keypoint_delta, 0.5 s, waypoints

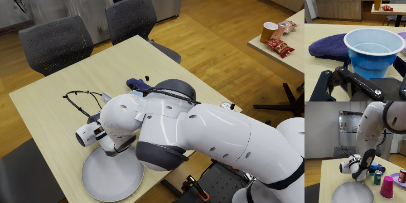R -72 837 688, 62 25 75, 77 -1 -64, 88. Camera 907, 0 77 64, 100 0 0

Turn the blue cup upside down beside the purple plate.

R502504505492496505501499501
